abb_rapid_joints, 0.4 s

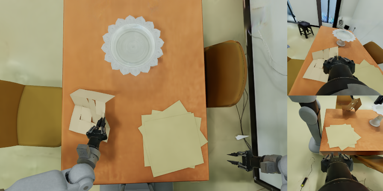R joints 27 -13 -82 96 25 17 -78, 245 -449 149, 0 53 -85, 100 1 0, 26. L joints 134 30 -62 -137 -117 -23 -48, 446 158 203, 75 -18 -64, -7 -98 20, 8. Camera 443 5 1301, 10 -3 -99, -1 -100 3
T_ROB_R: MoveAbsJ [27.1,-13.2,-81.9,96.2,25.1,16.8,-78.0], vmax, fine, tool0;
T_ROB_R: g_MoveTo 26.5;
T_ROB_L: MoveAbsJ [133.6,30.4,-62.3,-137.3,-117.5,-22.6,-48.4], vmax, fine, tool0;
T_ROB_L: g_MoveTo 8.5;

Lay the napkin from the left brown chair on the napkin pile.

T_ROB_R: g_MoveTo 27.3;
T_ROB_L: MoveAbsJ [136.8,34.1,-64.6,-136.2,-118.3,-24.9,-48.6], vmax, fine, tool0;
T_ROB_L: g_MoveTo 0.0;
